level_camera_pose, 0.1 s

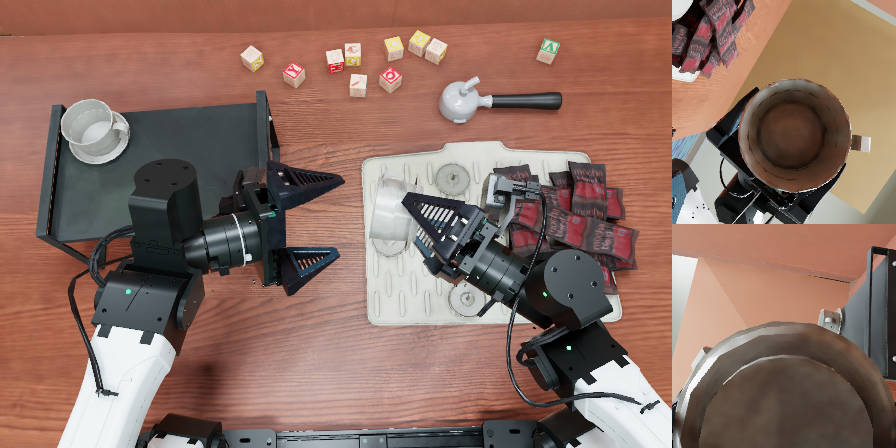R 68 606 236, -83 -5 55, 4 99 15, 93. L -26 592 228, 92 26 31, 7 -85 52, 100. Camera 895, -3 94 35, 100 3 0
R517651309417495555504599515093 L494648307592526531507415552100

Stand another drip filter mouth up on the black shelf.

R517651309417495555504599515052 L494648307591526531507415552100
